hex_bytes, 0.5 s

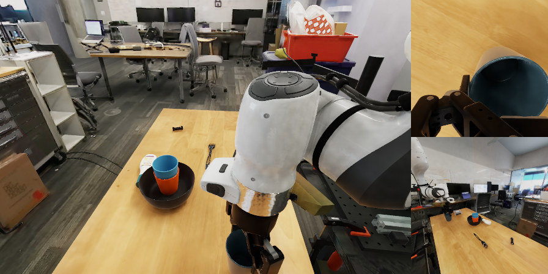R 81 410 216, -1 100 0, 36 1 -93, 77. Camera 507, 0 54 84, 100 0 0

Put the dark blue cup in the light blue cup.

6313B23FC7FC7FD9F794A
